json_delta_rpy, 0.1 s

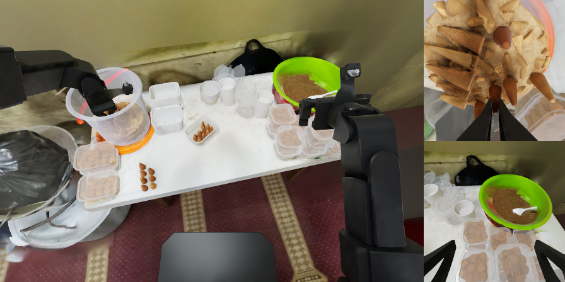R 548 -258 249, 85 -6 -52, 1 -99 12, 99. L 614 381 102, -5 9 -99, -83 -56 -1, 8. Base. Camera 218 25 623, 50 0 -87, 0 -100 0

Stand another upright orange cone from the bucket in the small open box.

{"left": {"position": {"x": -1.8, "y": -2.6, "z": 6.3}, "rotation": {"roll": -0.2, "pitch": 0.9, "yaw": -0.5}, "grip": 0.03}}
